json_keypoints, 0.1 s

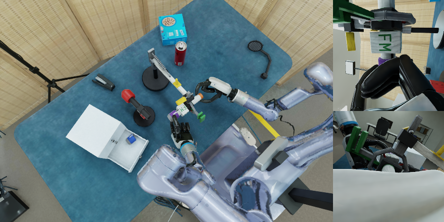R 376 -38 163, 8 100 -5, 93 -6 37, 26, tips -22 95 111, -42 114 138, -31 76 72, -48 78 65, -63 79 55. L 384 101 154, 95 -15 29, 29 -5 -96, 35, tips 11 92 118, 31 120 140, 29 79 84, 44 75 72, 59 76 62. Camera 242 261 920, 22 -19 -96, -65 -76 0
{"right": {"points": [366.1, -157.6, 169.2, 354.6, -36.9, 154.7, 396.9, -39.5, 171.4], "thumb": [-22.3, 94.6, 111.3], "index": [-42.3, 114.2, 137.9], "middle": [-30.5, 76.3, 72.2], "ring": [-47.6, 78.1, 65.2], "little": [-62.7, 79.3, 54.8]}, "left": {"points": [271.0, 118.6, 118.7, 392.3, 99.3, 127.2, 376.6, 102.3, 179.9], "thumb": [10.7, 92.3, 117.5], "index": [30.8, 119.9, 140.0], "middle": [28.5, 79.2, 83.8], "ring": [43.7, 74.6, 72.3], "little": [58.9, 76.4, 61.9]}}

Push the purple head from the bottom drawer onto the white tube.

{"right": {"points": [366.5, -157.9, 169.4, 366.7, -37.9, 159.4, 385.3, -39.0, 166.7], "thumb": [-22.3, 94.6, 111.4], "index": [-42.3, 113.5, 137.7]}, "left": {"points": [279.2, 116.7, 97.0, 388.9, 100.2, 143.9, 379.7, 101.6, 161.6], "thumb": [10.8, 92.2, 117.7], "index": [30.8, 119.6, 139.9], "middle": [28.5, 79.2, 83.7]}}
